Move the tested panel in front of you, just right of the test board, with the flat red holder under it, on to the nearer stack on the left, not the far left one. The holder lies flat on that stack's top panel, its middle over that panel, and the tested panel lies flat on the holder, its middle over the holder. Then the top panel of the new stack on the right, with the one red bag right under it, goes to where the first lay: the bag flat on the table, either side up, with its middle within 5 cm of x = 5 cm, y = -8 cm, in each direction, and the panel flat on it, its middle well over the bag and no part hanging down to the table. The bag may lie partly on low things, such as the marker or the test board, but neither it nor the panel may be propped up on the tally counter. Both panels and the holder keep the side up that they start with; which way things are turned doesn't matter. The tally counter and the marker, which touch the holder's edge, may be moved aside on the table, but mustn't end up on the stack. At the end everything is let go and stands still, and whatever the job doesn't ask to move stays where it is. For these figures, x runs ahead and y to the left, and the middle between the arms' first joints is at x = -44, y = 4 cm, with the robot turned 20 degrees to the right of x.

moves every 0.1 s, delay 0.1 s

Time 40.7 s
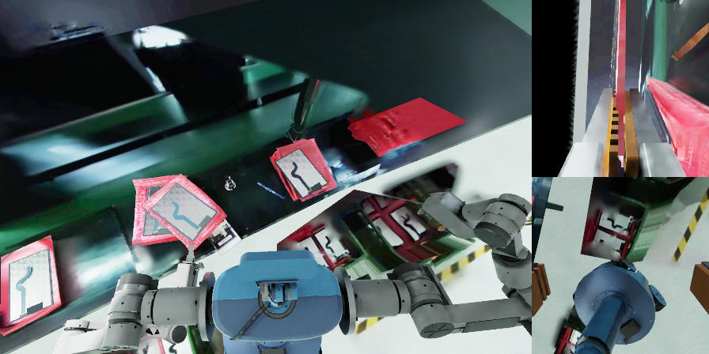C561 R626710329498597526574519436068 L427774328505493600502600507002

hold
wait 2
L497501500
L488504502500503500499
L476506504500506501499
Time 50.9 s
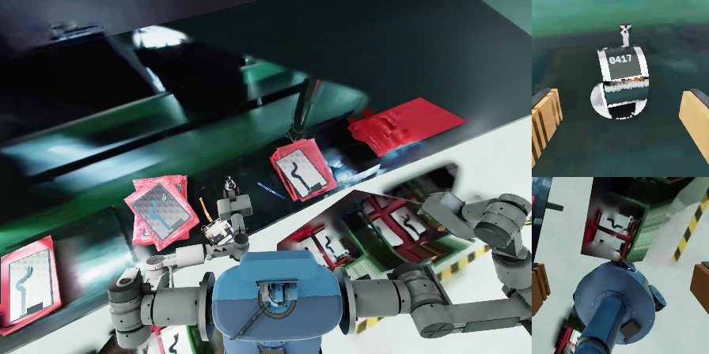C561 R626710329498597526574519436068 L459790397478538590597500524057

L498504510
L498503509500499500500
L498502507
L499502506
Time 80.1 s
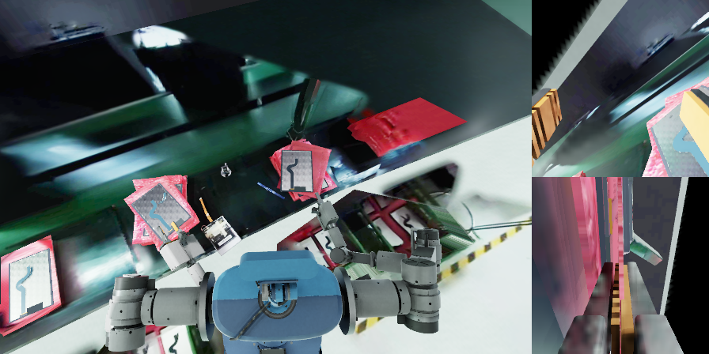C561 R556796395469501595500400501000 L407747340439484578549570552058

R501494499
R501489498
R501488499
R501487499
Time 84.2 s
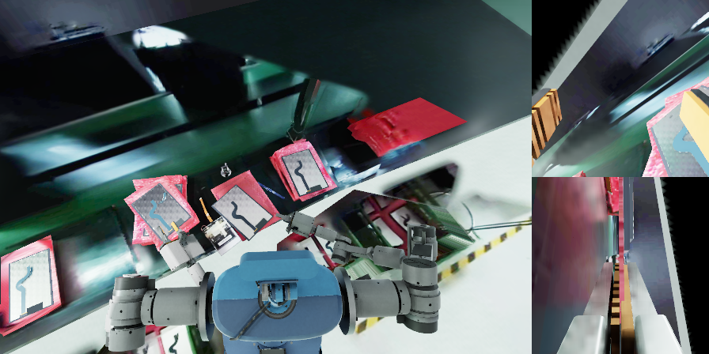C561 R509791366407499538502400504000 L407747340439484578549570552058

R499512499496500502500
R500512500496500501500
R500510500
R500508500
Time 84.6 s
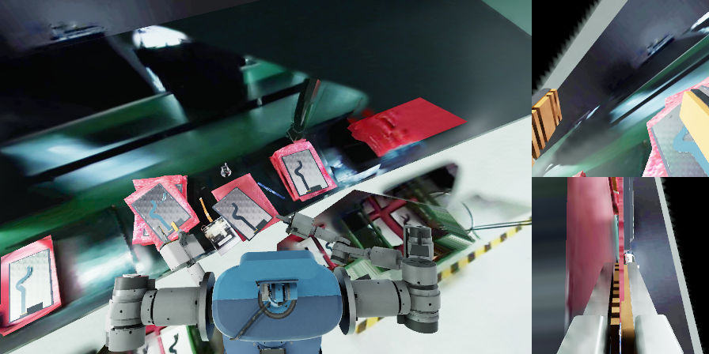C561 R510796366408500538504400509000 L407747340439484578549570552058

R503505502
R506504504
R508501504
R508500505
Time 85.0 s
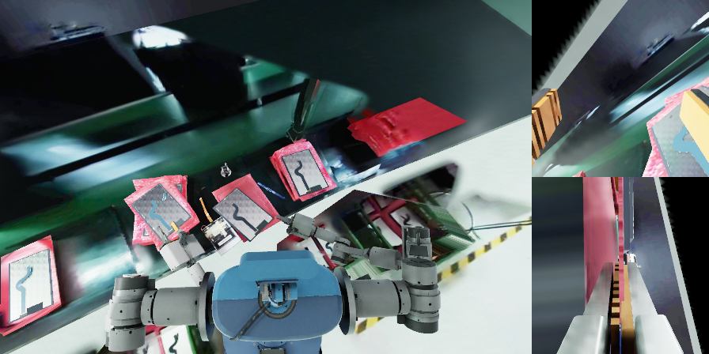C561 R510797367407499537504400509000 L407747340439484578549570552058

R505501503
R505501503
R507501504
R507501504
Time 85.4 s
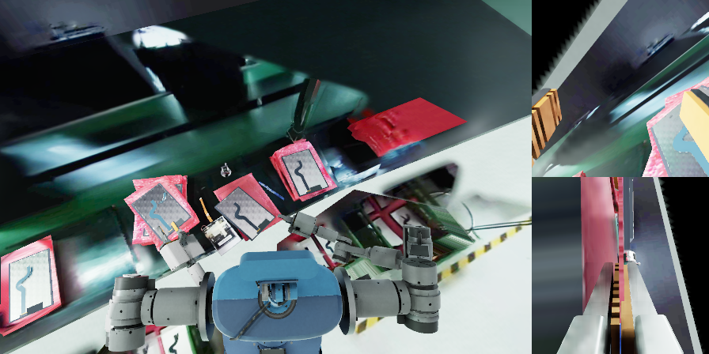C561 R512797368407499537505401509000 L407747340439484578549570552058

R506500503
R505500503
R505501503
R504501502
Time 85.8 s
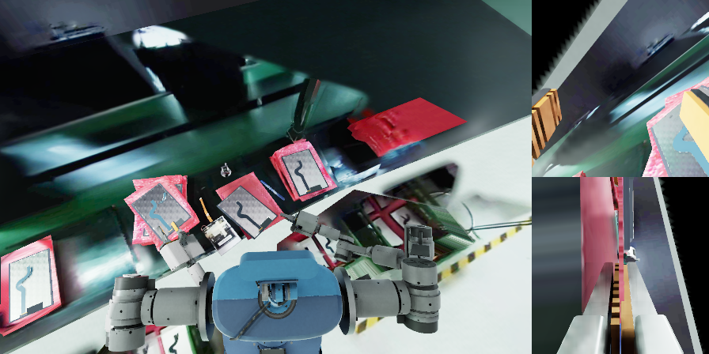C561 R515797369407499537505401509000 L407747340439484578549570552058

R504500502500500499500
R504500503
R504501503501500498500
R503501502
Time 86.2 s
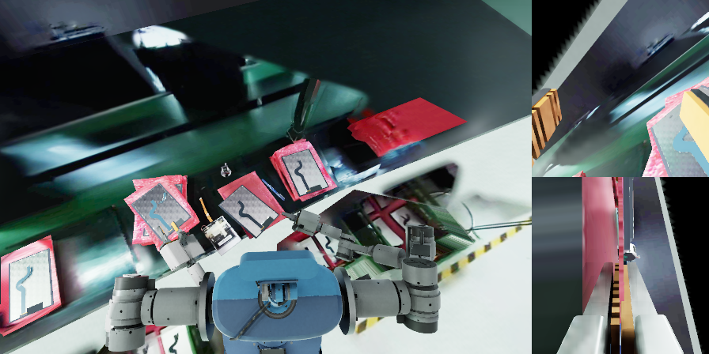C561 R517797371407500537503400508000 L407747340439484578549570552058

R503501501
hold
R502500501500501499500
R502501502
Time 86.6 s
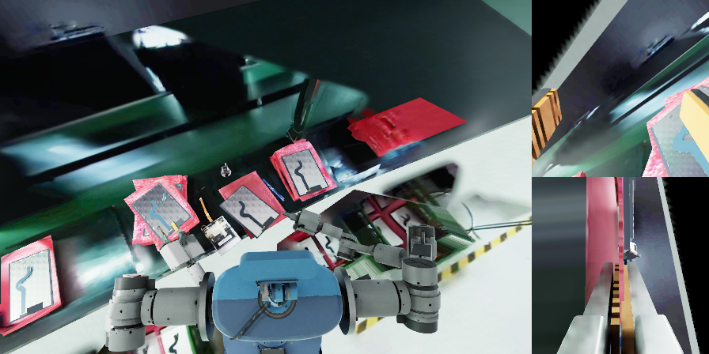C561 R517797371407501537502400507000 L407747340439484578549570552058

R503501502500500499500
R503500501
R502500501500500498500
R502501502
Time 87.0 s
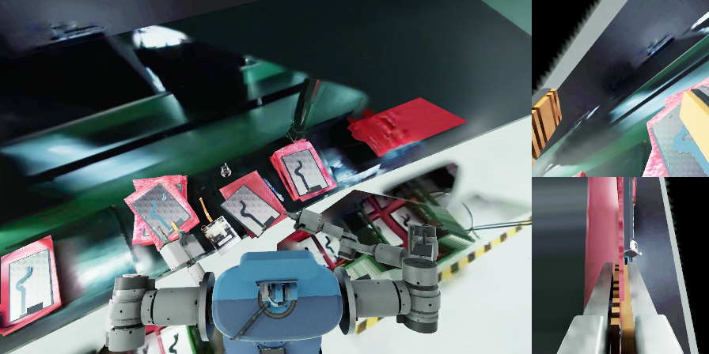C561 R518797371407502538500400506000 L407747340439484578549570552058

R503501502
R502501501500500499500
R501499501500500499514
R501498500500500500510
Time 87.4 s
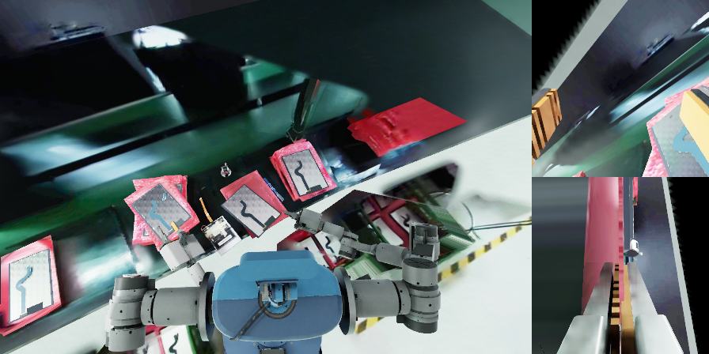C561 R519797372407503537498400505005 L407747340439484578549570552058

R501499500
hold
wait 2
R510501497
R530500488
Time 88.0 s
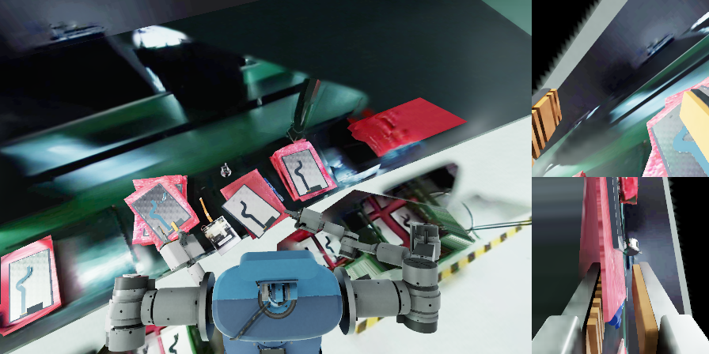C561 R520797372407503538499400505011 L407747340439484578549570552058

R544499481
R537499484
R516500493
R504501499
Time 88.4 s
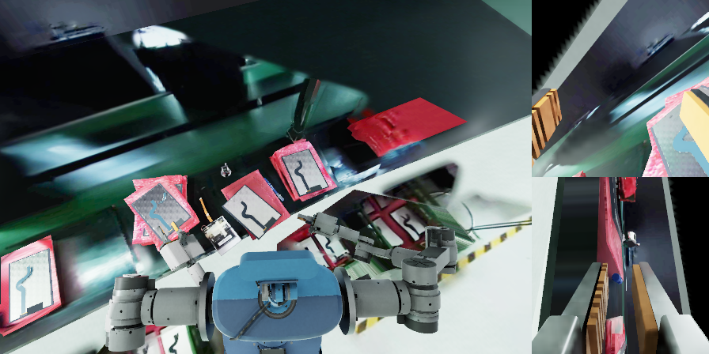C561 R534796367408504538498400505011 L407747340439484578549570552058

hold
hold
hold
R495501498500500500489
R489502495500500500489
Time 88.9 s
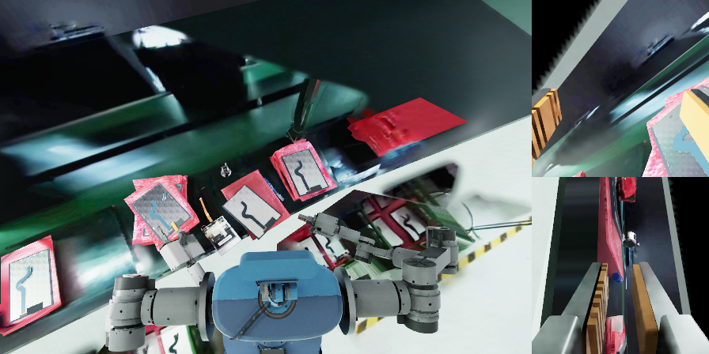C561 R534796366408504538498400505006 L407747340439484578549570552058

R492501496
R492501496
R489502495
R492501496
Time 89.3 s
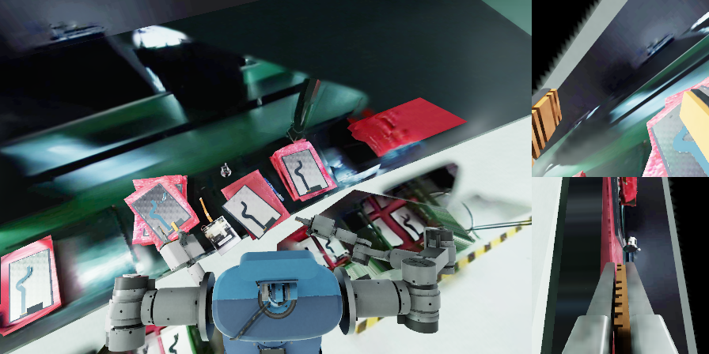C561 R530797364407504538498400505000 L407747340439484578549570552058

R492502496
R489502495
R492501496
R492501498
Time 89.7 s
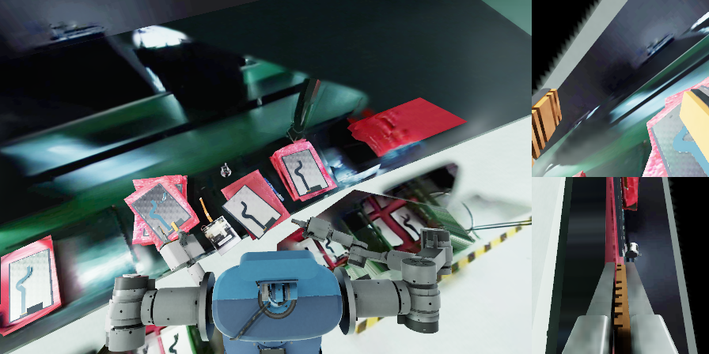C561 R527797362407504538498400505000 L407747340439484578549570552058

R489502498
R490501501
R493500504
R495500505
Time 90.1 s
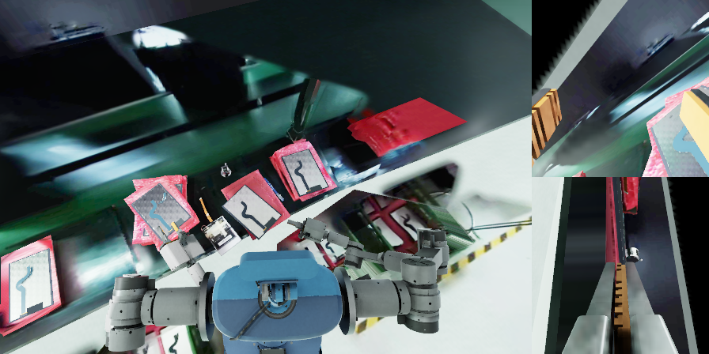C561 R522798362407503538499400506000 L407747340439484578549570552058

R496500505
R496500505
R496500505
R496500505
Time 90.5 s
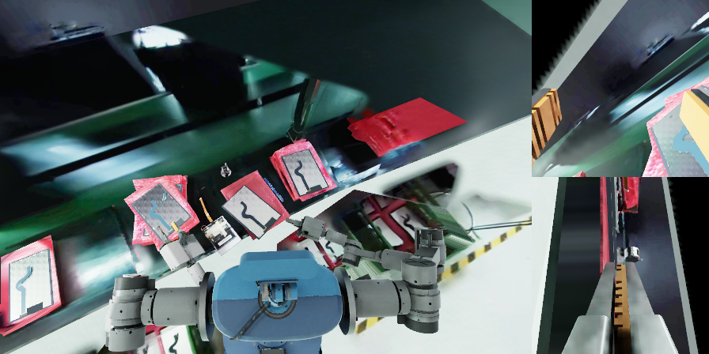C561 R521798364407503538499400505000 L407747340439484578549570552058

R496500506
R496500506
R496500505
R501499500500500500515
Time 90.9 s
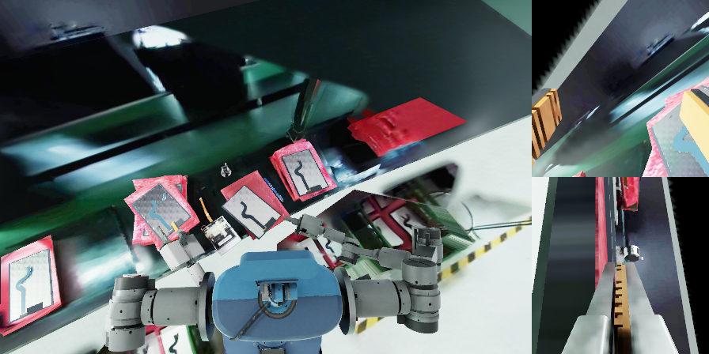C561 R519798366407503538499400506000 L407747340439484578549570552058

R505498496500500500515
R506498496500500500506
R505500496
R505500497
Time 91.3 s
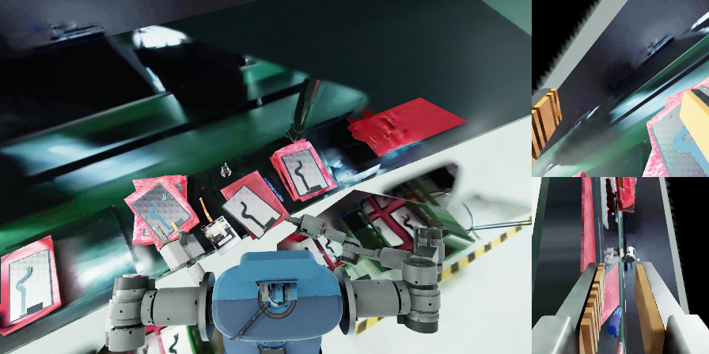C561 R520796365407502537500400505014 L407747340439484578549570552058

R505500497
R504500497
R504500497
R504499497
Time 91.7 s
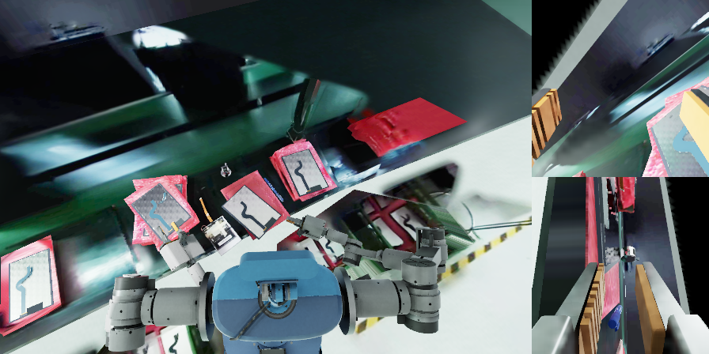C561 R522796364407503537499400505015 L407747340439484578549570552058

R503499497
R502500498
R502500499
R502500499
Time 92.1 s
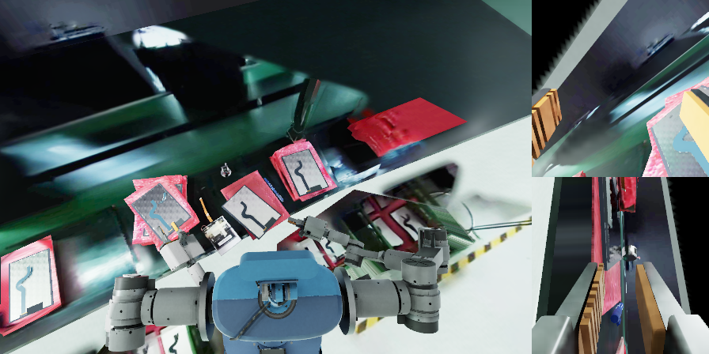C561 R523796363407503538499400506015 L407747340439484578549570552058

R502500499
R502499498
R502499498
R502500499
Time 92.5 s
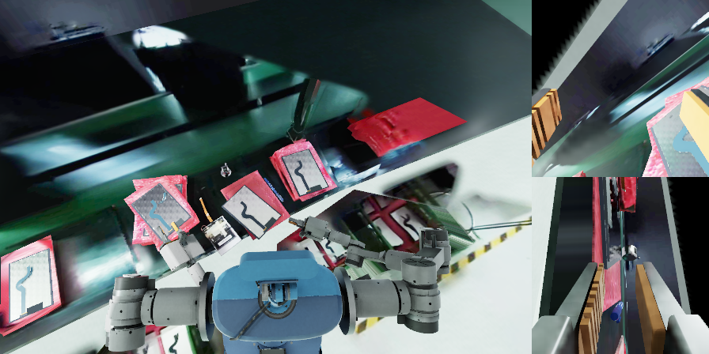C561 R524796362407503538499400506015 L407747340439484578549570552058

R502500499
R502500499
R502500498
R502499498
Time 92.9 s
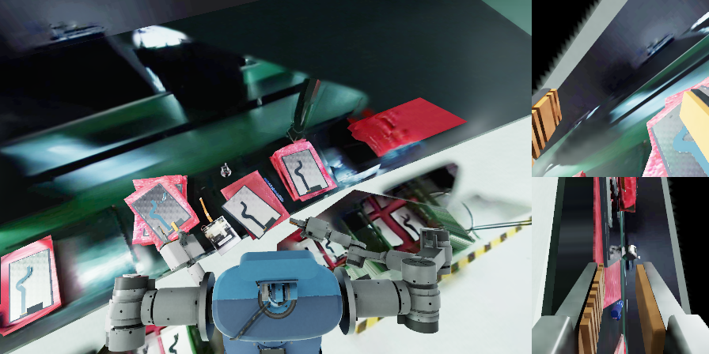C561 R525796362407503538499400506015 L407747340439484578549570552058

R502499499
R502500499
hold
hold
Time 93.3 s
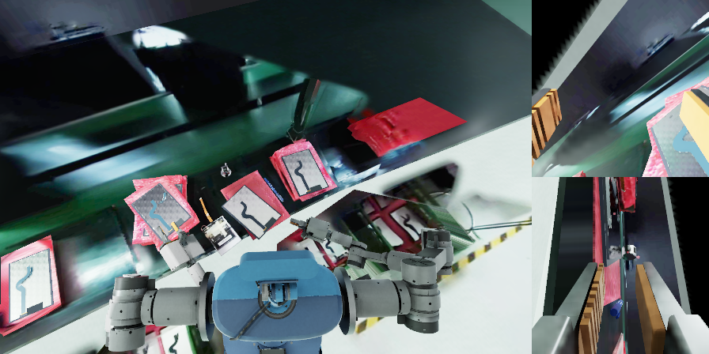C561 R526796361407503538499400506015 L407747340439484578549570552058

hold
hold
hold
hold
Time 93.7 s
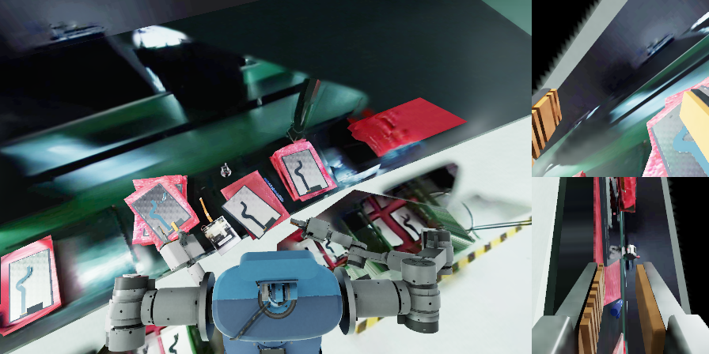C561 R526796361407503538499400506015 L407747340439484578549570552058

hold
hold
hold
hold
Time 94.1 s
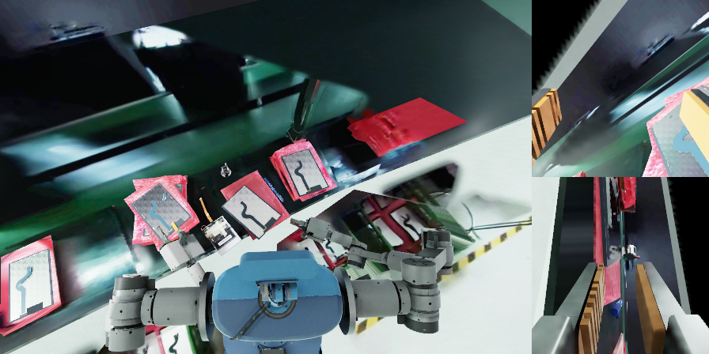C561 R526796361407503538499400506015 L407747340439484578549570552058

hold
hold
hold
hold
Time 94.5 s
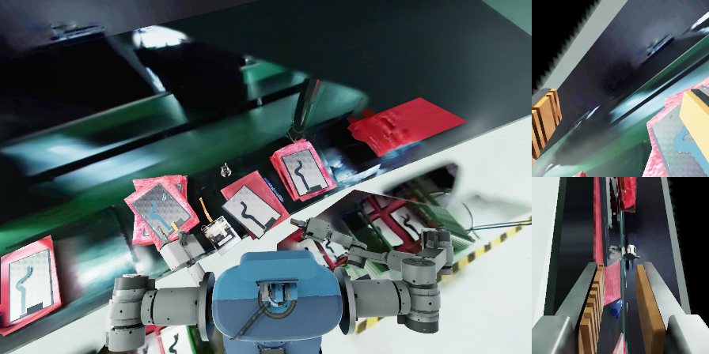C561 R526796361407503538499400506015 L407747340439484578549570552058

done
